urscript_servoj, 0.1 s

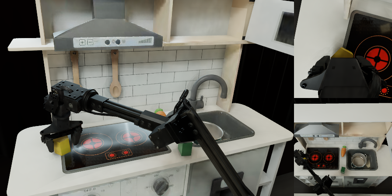R joints 41 41 -46 -8 83 30, 373 300 94, 24 4 -97, 19 -98 1, 50. Camera -187 333 446, 83 -39 -39, -41 -91 4
servoj([0.7175, 0.7135, -0.7986, -0.1334, 1.4543, 0.5276])
rq_move(8)

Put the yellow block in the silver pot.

servoj([0.7127, 0.7011, -0.7858, -0.1354, 1.4469, 0.5320])
rq_move(119)
